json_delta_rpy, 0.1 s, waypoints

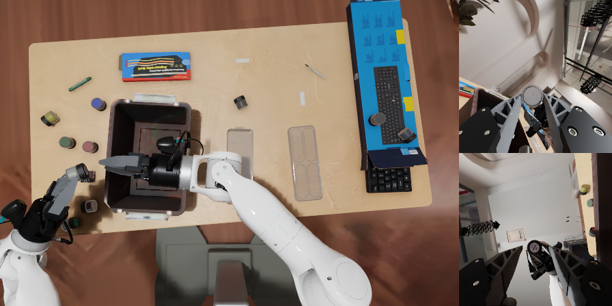R 466 271 251, 10 99 10, -18 12 -98, 49. L 448 334 260, 76 -60 25, -55 -38 75, 32. Camera 444 18 875, 9 -1 -100, 0 -100 1

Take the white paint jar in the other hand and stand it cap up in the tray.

{"right": {"position": {"x": -5.0, "y": 15.0, "z": 5.0}, "rotation": {"roll": -0.1, "pitch": -0.3, "yaw": -1.0}, "grip": 0.60}, "left": {"position": {"x": 0.8, "y": 0.3, "z": 0.6}, "rotation": {"roll": -0.1, "pitch": -0.1, "yaw": -0.2}, "grip": 0.00}}
